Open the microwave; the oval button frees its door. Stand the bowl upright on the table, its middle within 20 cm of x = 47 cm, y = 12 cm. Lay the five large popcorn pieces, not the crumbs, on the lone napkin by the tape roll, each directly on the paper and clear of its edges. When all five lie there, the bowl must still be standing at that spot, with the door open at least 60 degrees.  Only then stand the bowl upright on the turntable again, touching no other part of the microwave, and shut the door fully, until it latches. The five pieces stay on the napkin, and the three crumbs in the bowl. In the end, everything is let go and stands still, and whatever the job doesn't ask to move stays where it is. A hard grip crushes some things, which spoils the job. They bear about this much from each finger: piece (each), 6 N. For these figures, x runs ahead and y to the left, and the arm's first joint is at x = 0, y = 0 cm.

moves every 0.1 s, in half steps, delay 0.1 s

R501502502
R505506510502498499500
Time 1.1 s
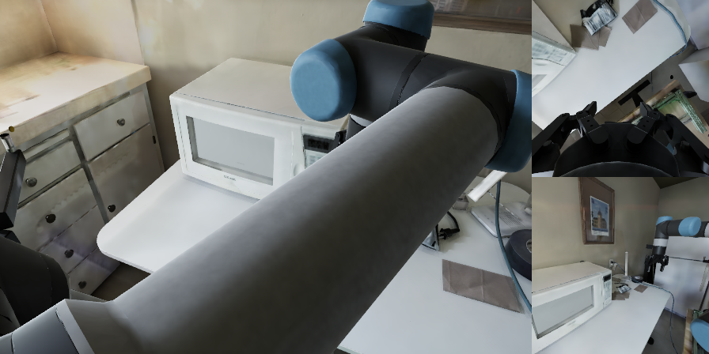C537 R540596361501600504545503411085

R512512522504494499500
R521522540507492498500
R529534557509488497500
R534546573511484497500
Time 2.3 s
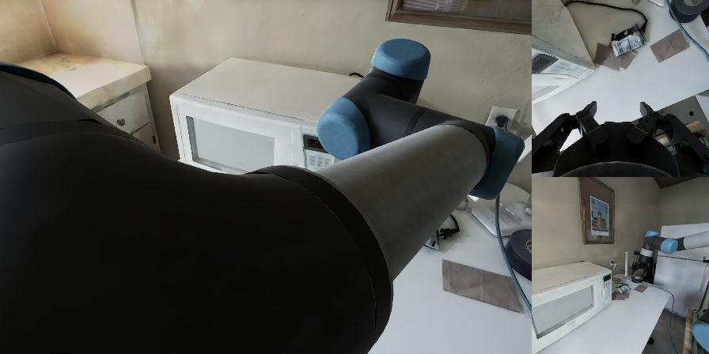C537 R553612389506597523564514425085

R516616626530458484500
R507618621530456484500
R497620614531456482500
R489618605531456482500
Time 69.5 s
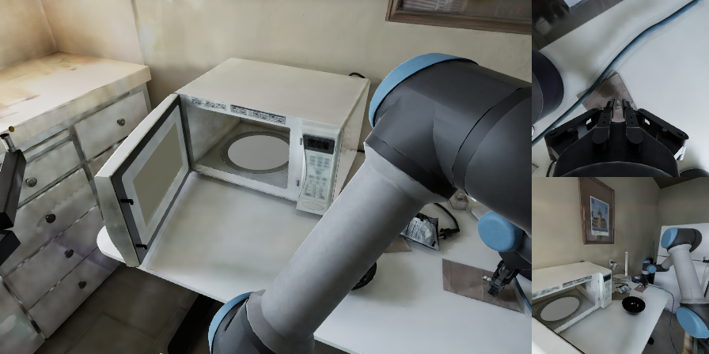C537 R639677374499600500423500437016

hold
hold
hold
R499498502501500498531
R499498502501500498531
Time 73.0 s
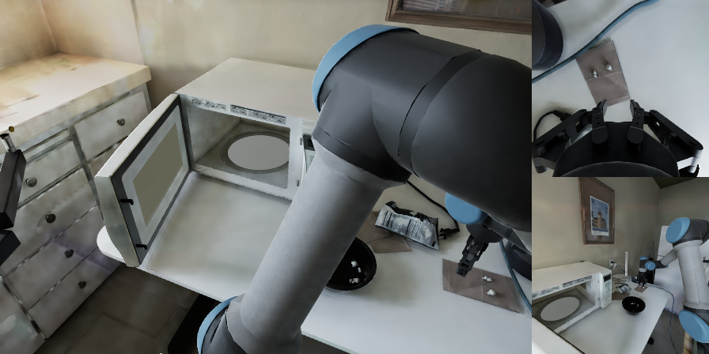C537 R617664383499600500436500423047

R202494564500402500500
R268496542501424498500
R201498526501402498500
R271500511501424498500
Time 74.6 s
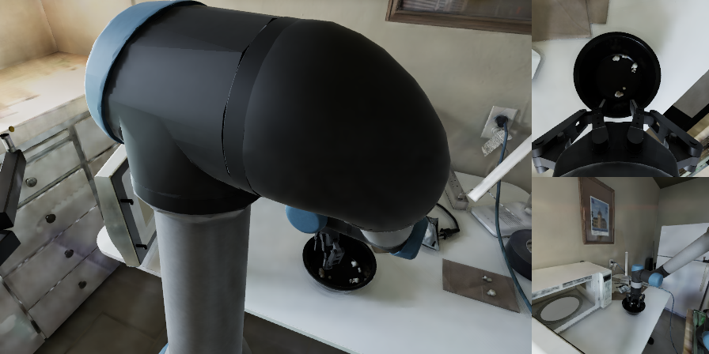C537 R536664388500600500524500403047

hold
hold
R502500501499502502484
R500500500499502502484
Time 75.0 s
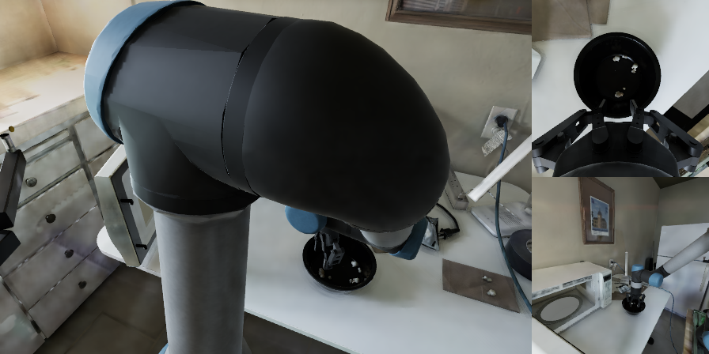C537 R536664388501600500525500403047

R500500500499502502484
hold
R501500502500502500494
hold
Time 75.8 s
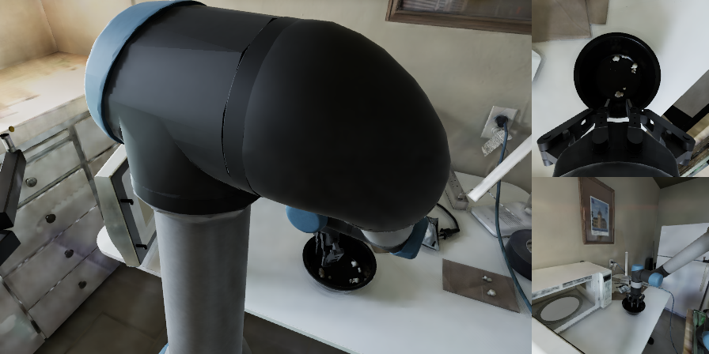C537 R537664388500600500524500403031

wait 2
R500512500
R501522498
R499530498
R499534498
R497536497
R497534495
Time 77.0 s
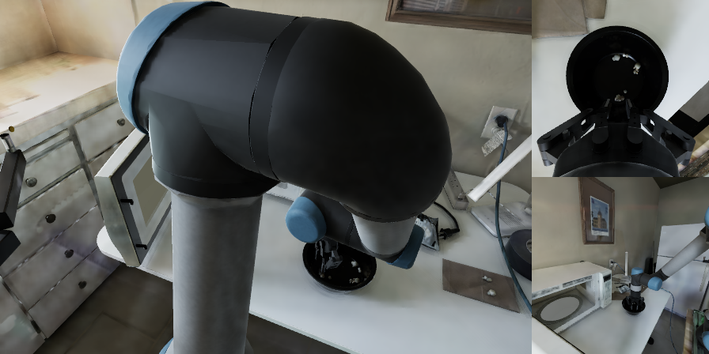C537 R537670388500600500524500403031

R497522495
R497522495
R497520495
R497518495
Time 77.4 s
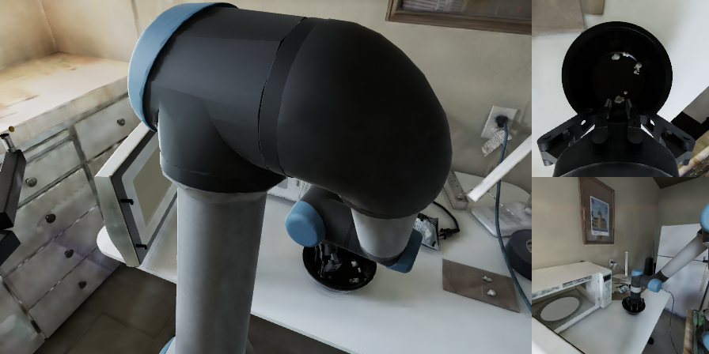C537 R537672388500600500524500403031

R499516498
R499514498
R499512498
R497512495
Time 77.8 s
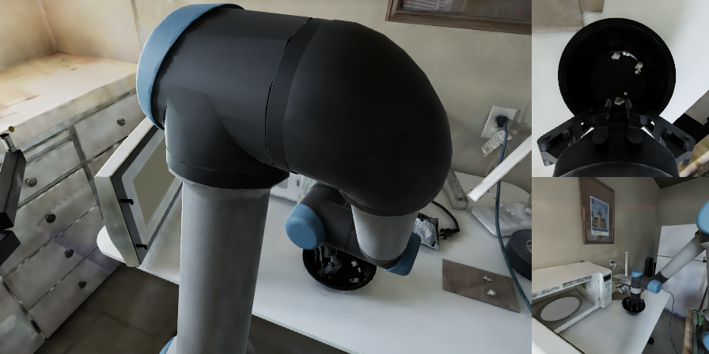C537 R537674388500600500524500403031

R497512495
R497512495
R497510495
R497510495
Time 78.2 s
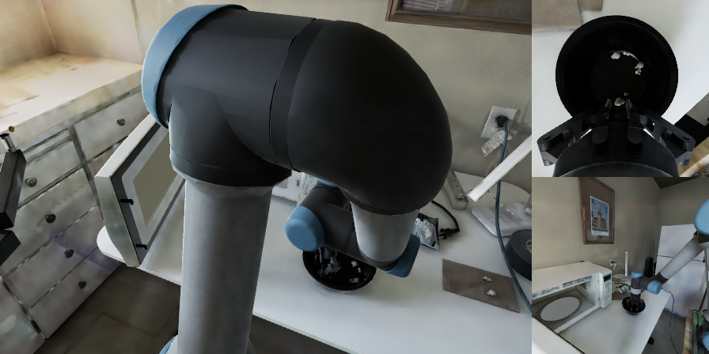C537 R537675388500600500524500403031

R497510495
R497510495
R497510495
R497510495
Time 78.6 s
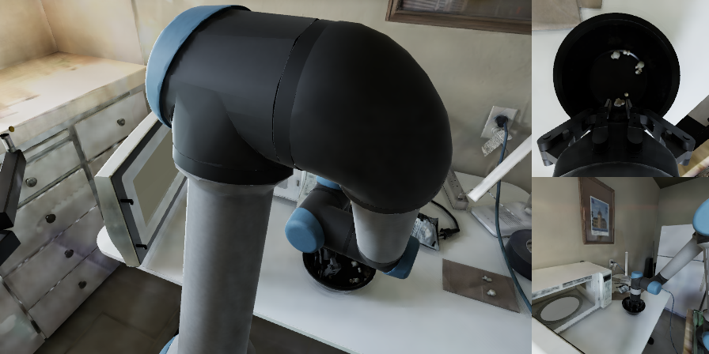C537 R537676388500600500524500403031

R499510496
R499508496
R499506496
R497504495
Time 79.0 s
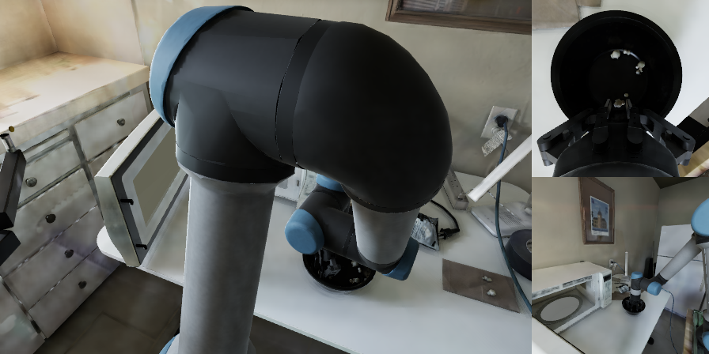C537 R537677388500600500524500403031

R497504495
R499504496
R499502498
hold
hold
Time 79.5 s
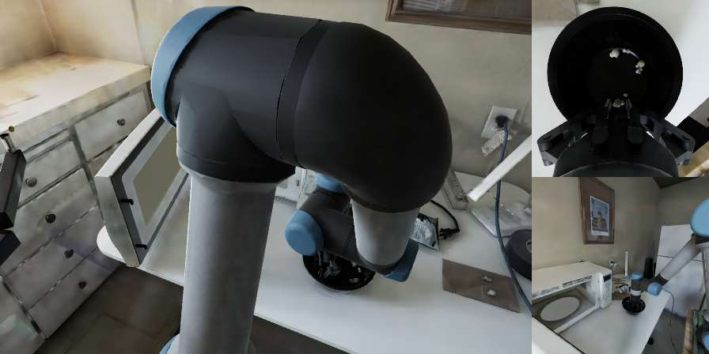C537 R537678388500600500524500403031

hold
hold
R500500500500500500493
R500500500500500500493
R500500500500500500493
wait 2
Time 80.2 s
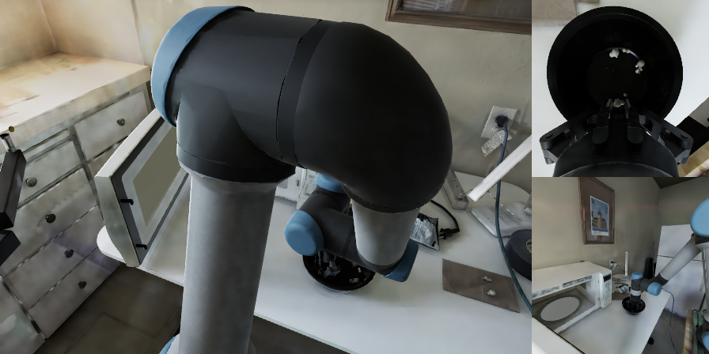C537 R536678387500600499524499403025

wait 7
R500476500
R500452500
R521428500
R542410500
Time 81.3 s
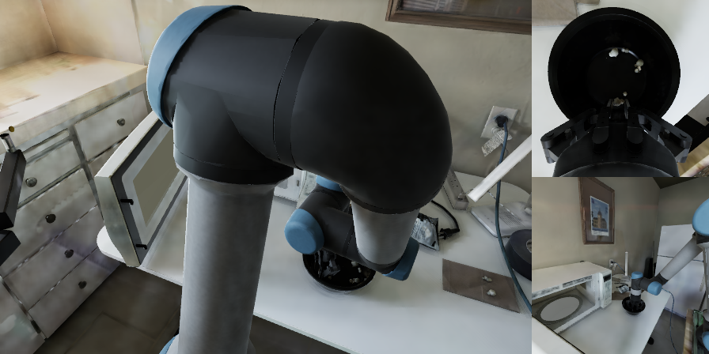C537 R536677387500600499524499403024

R563402500
R575396500
R561418500
R544442501
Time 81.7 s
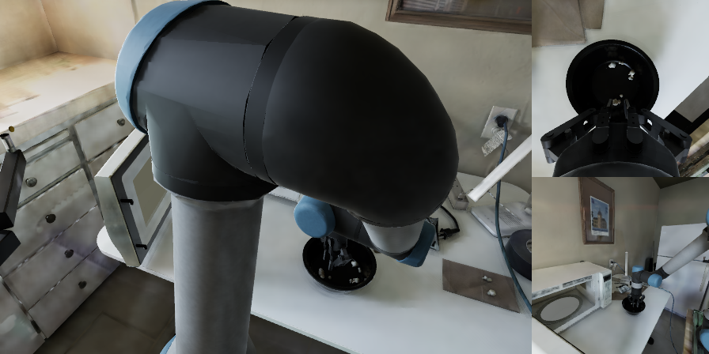C537 R542666387500600499524499403024

R527464502
R514478502
R510486503
R505490504
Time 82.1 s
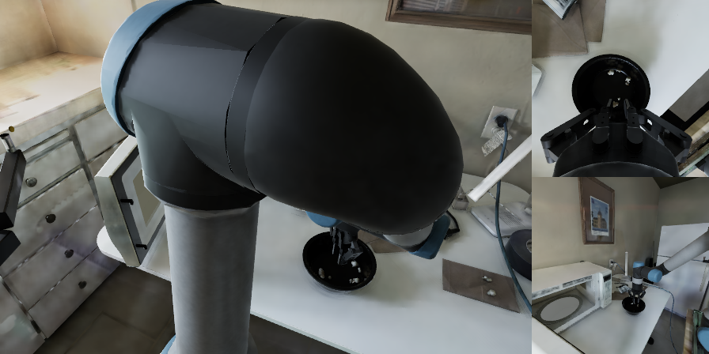C537 R546661386500600499524499403024

R503492503
R503496503
hold
hold
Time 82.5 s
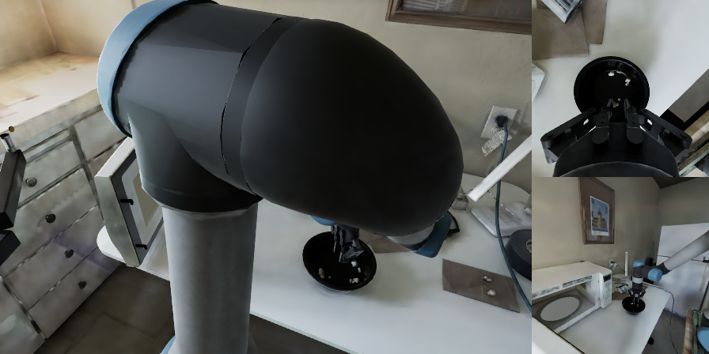C537 R547660387500600499524499403024

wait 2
R489504501500500500509
R483508501500500500509
R477510501500500500509
R473512500500500500509
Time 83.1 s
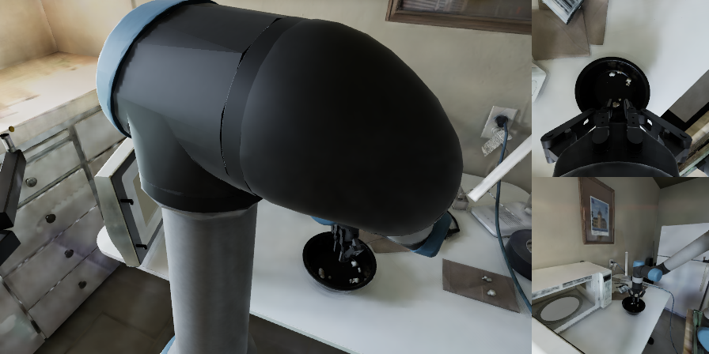C537 R546660387500600500524500403027

R471514498
R471514498
R471514498
R474514496
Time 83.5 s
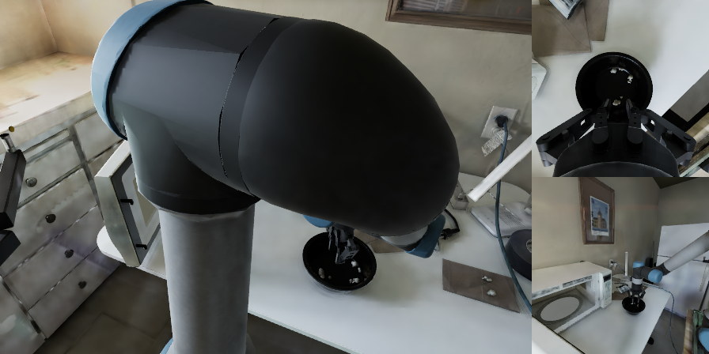C537 R544660388501600500524500403033

R476514497
R478514497
R480514496
R480512496
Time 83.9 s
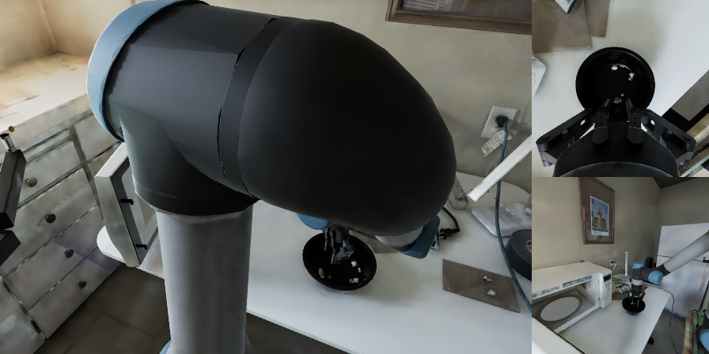C537 R542661388501600501524500403033

R482512497
R482512497
R484512497
R485512495
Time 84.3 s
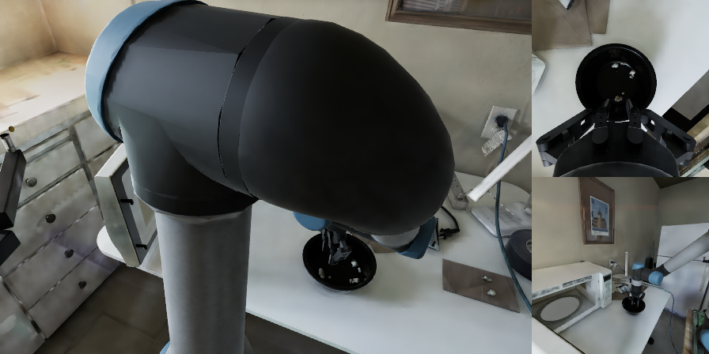C537 R540662388501600501524500403033

R485512495
R487510496
R487510496
R487510496
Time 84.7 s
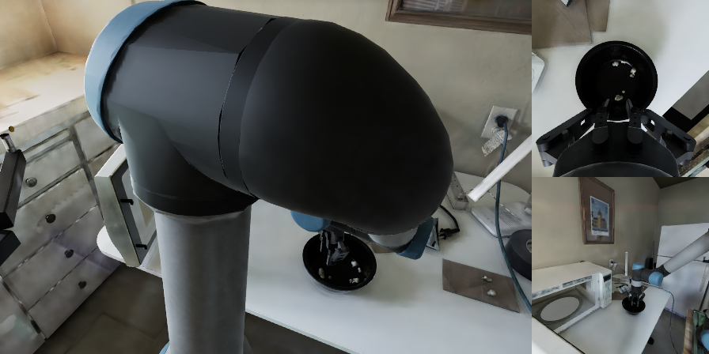C537 R539662388501600501524500403033

R487510496
R485510495
R485510495
R485512495
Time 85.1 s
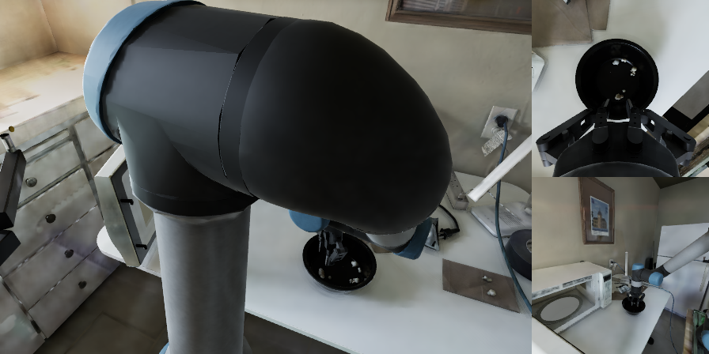C537 R538662388501600501524500403033

R489510496
R490510497
R491508495
R493508496
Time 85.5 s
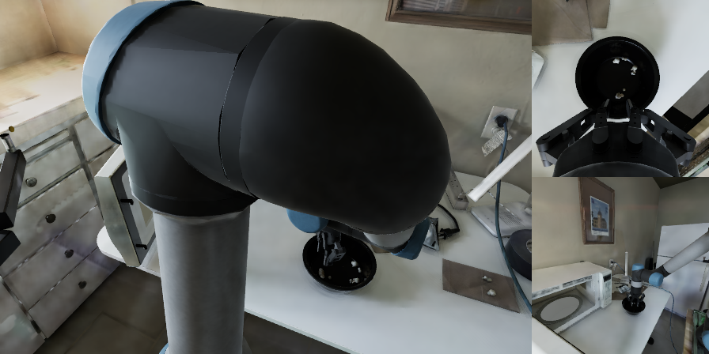C537 R538663388501600501524500403033

R493508496
R495506496
R497504497
R500502500
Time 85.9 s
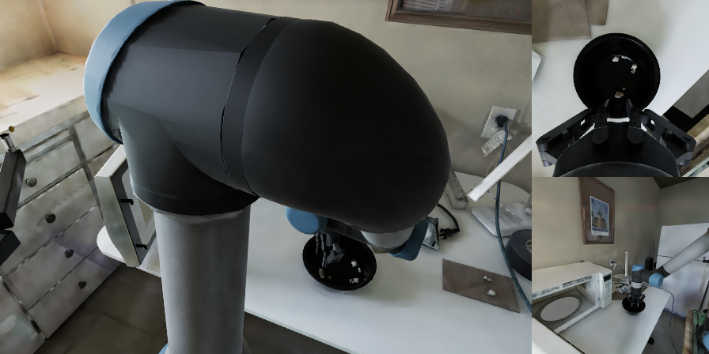C537 R537664387500600500524500403033

hold
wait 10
R500498500500500500495
R501498498500500500495
R501500498500500500495
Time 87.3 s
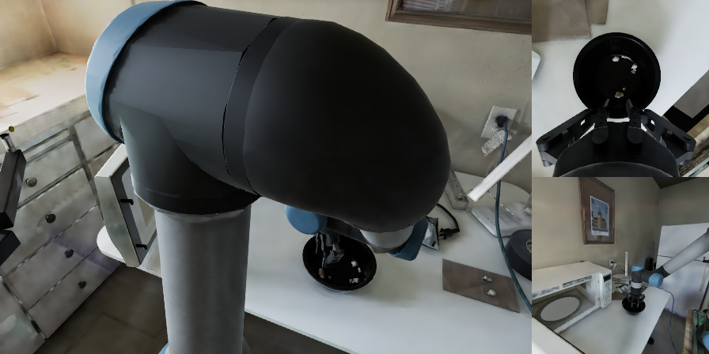C537 R537664388500600500524500403033

R501500498
R498500499
R498500499
hold
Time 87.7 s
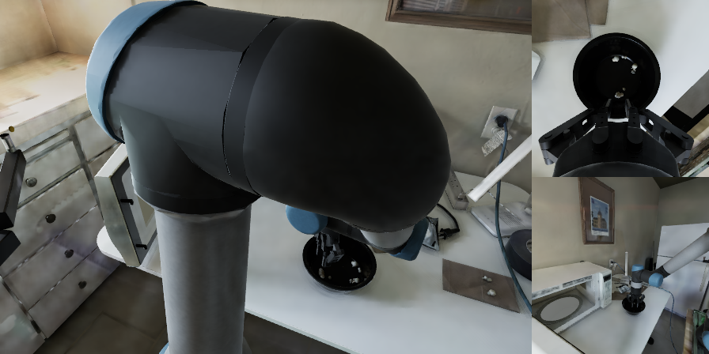C537 R537664388500600500524500403028

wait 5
R500510500
R500520500500498500500
R500530500
R498536499
R499538498499496502500
R499536498
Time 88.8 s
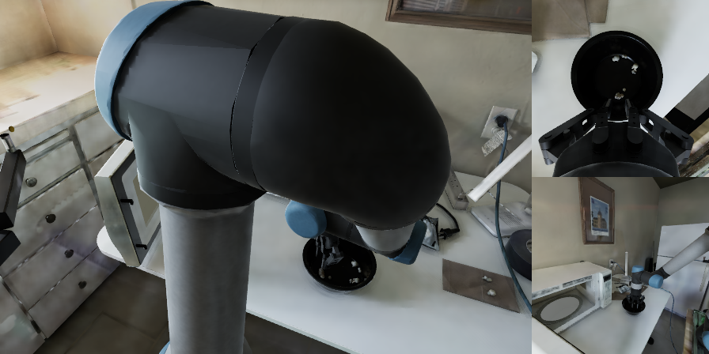C537 R537666388501600500524500403028

R499532498
R501530498
R501528498
R500526500
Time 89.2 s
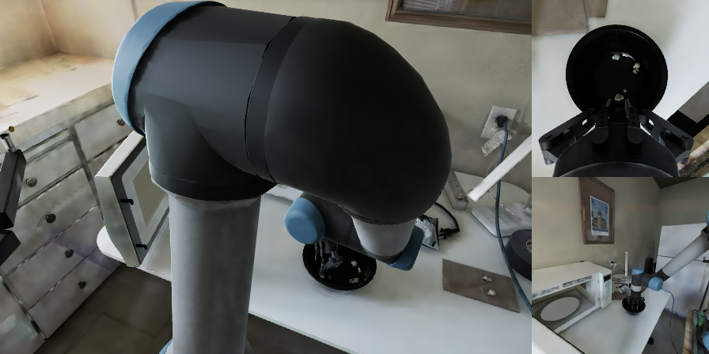C537 R536670387500600500526500403028

R500524500
R500522500499498502500
R501522498
R501520498
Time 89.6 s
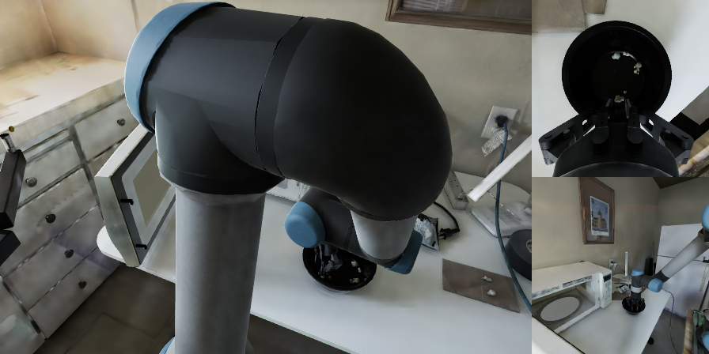C537 R537672388500600500526500403028

R501520498
R501518498
R501516498
R501514498
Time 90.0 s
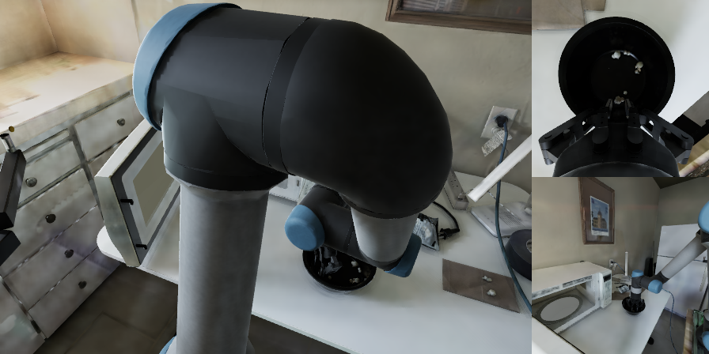C537 R536674387500600500526500404028

R501514498
R501514498
R501514498498498499500
R501514498
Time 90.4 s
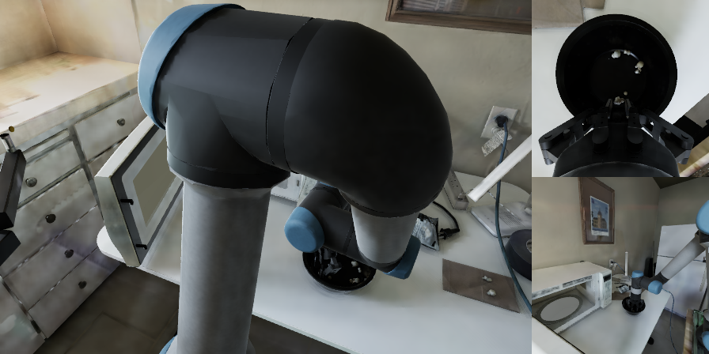C537 R536675387500600500527500404028

R501514498
R501514498
R501514498
R498514499
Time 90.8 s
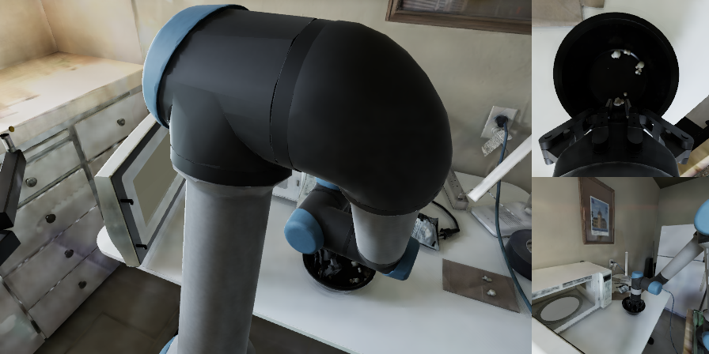C537 R537676387501600500527500404028

R498512499
R498510499
R499508498
R499508498
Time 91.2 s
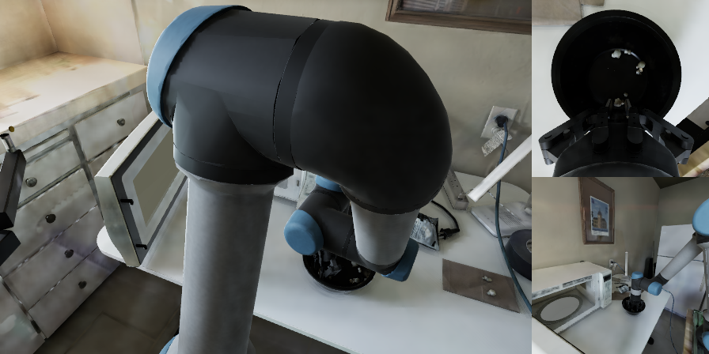C537 R537677387501600500527500404028

R501506498
R501504498
hold
hold
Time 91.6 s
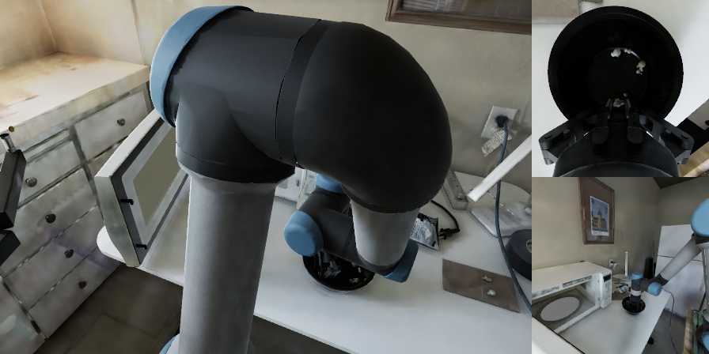C537 R536678387500600500527500404028

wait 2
R502498501500500500495
R502498501500500500495
R500498500500500500495
hold
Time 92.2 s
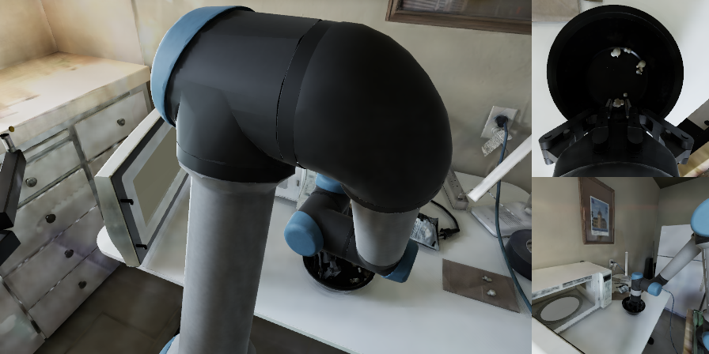C537 R536678387500600499528499404026

hold
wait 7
R501476502
R501452502
R521430500
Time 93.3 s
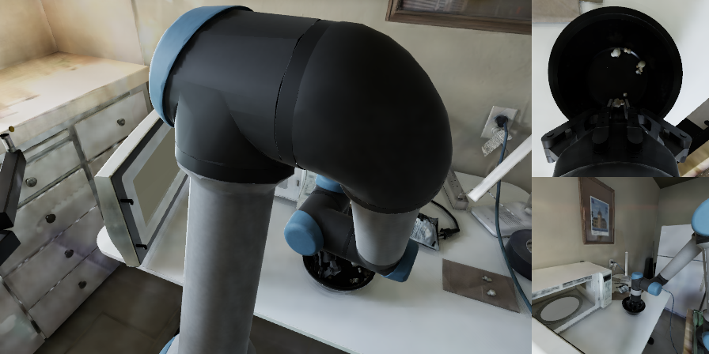C537 R536677387500600499528499404023

R540416498
R559408497
R573404495
R560426495
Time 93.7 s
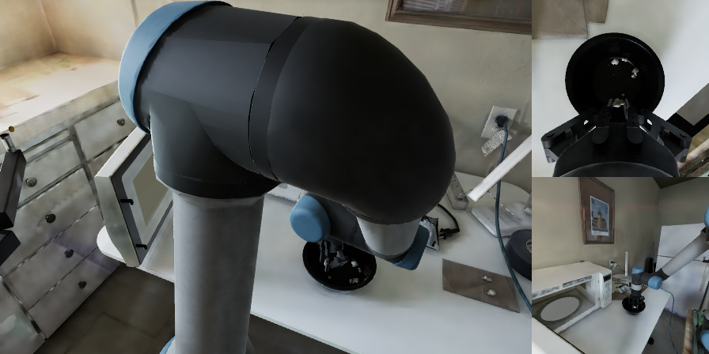C537 R540668387500600499528499404023

R543448496
R524470497
R513486500
R506494500
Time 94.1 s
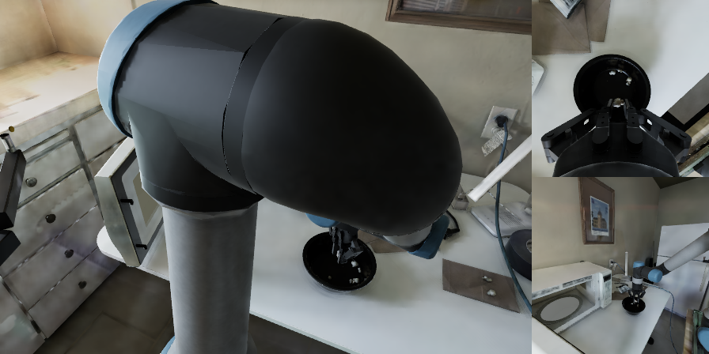C537 R546661387500600499527499404023

R504498499
hold
hold
hold
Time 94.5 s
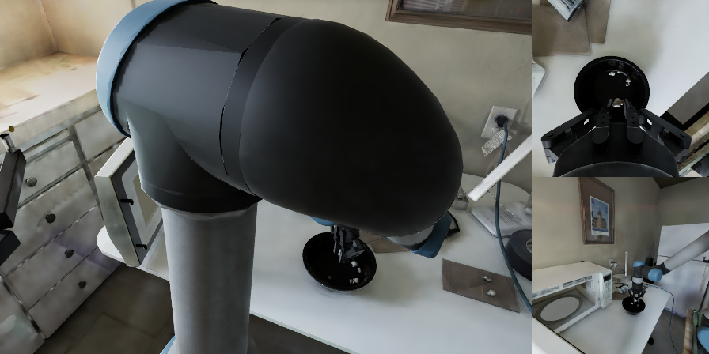C537 R547660387500600499528499404023

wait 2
R534504511500506500500
R626512532500524500500
R757532543500546500500
R741532538500544500500
R841558519499560502500
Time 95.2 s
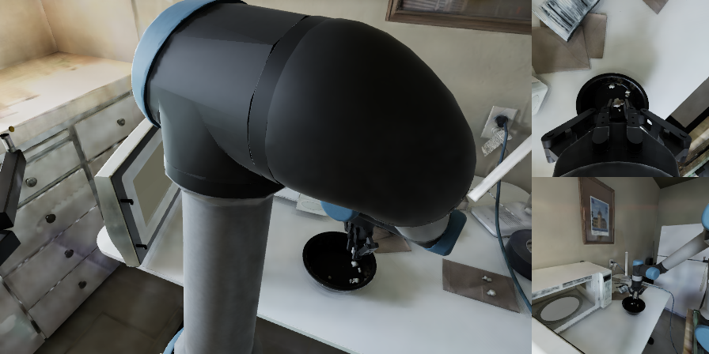C537 R560661390501600500520500402023

R766550504499548502500
R698542496499536502500
R755564465499546502500
R694552467499534502500
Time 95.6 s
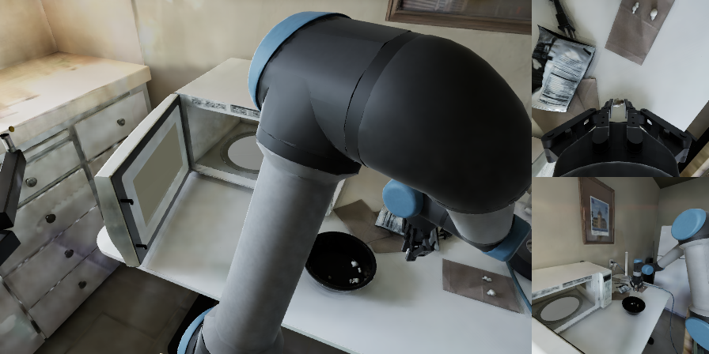C537 R593665392500600500500500400023

R751574439499544502500
R692560448499534502500
R674560443500532500500
R617544458500522500500
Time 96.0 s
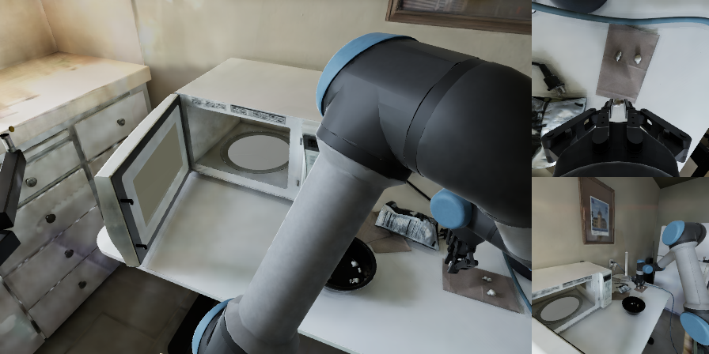C537 R620672387500600500484500401023

R573532472500514500500
R540520485499508502500
R519514491
R507510496
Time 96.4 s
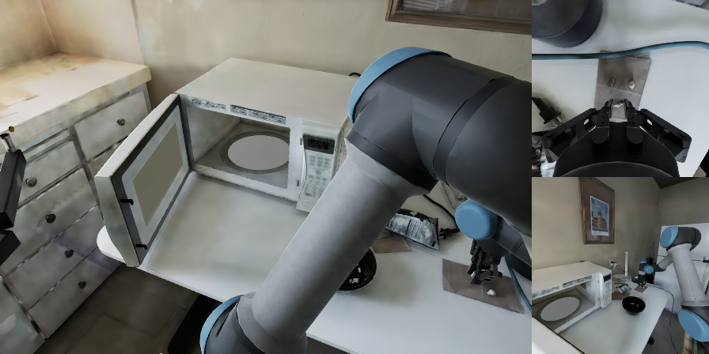C537 R631675383501600500477500403023

R501510498
R498508499
R498506499
hold
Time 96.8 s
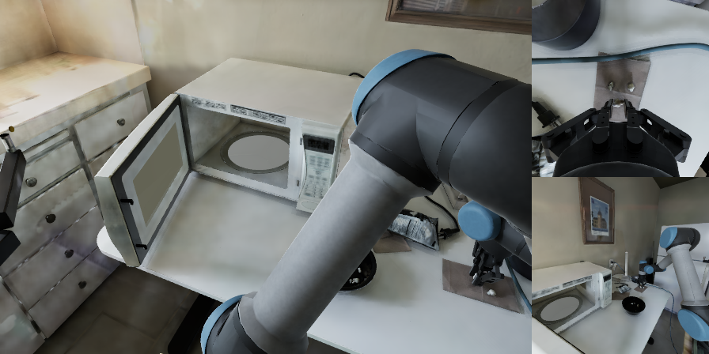C537 R632676382500600499476499403023

hold
hold
hold
hold
R499498502501500498516
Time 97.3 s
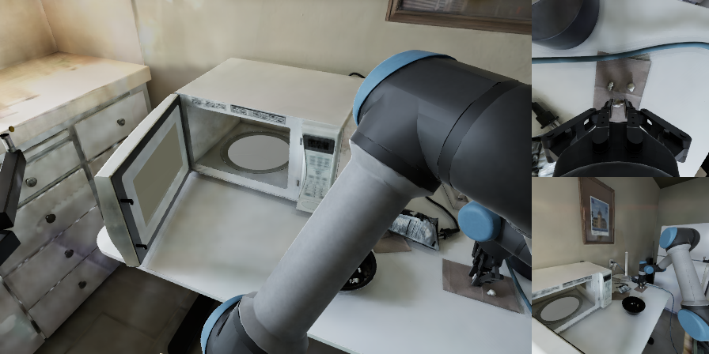C537 R632677382499600499476499403023

R499498502501500498516
R500498500501500498516
R498498499500500500516
R498498499500500500506
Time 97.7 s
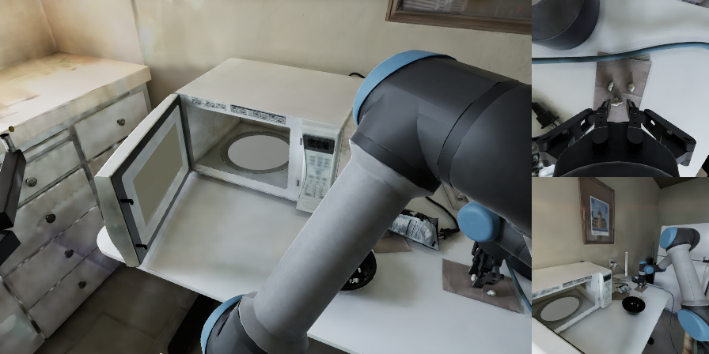C537 R632677382500600500476500403036

hold
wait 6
R499476502
R499452502
R482430505
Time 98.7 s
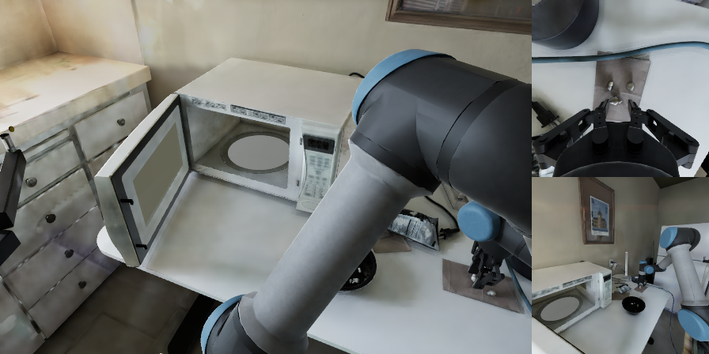C537 R632676382500600499476499403039

R464414508
R466428508
R473450506
R484472504
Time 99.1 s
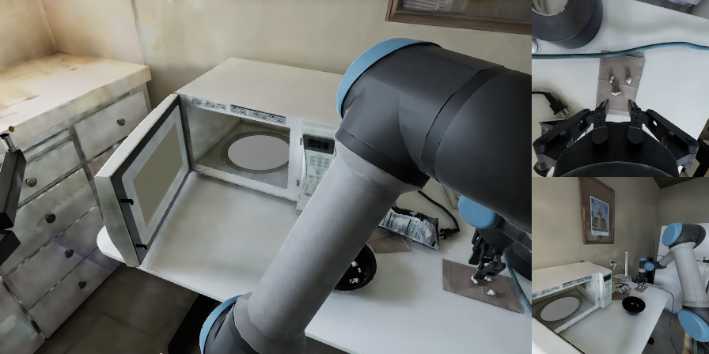C537 R629667383500600499476499403039

R491486501
R496494501
hold
hold
